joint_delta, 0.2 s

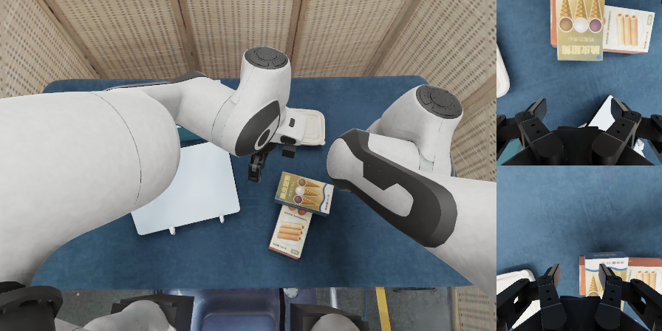R joints 2 -13 -5 -155 6 142 54, 404 -256 160, 2 8 -100, -96 27 0, 52. L joints -13 6 -20 -129 -4 129 28, 415 -34 165, -14 -2 -99, -97 22 13, 85. Camera 137 -19 826, 38 2 -92, 6 -100 0

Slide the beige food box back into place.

R498592502596476475478501 L512417511443493500488501
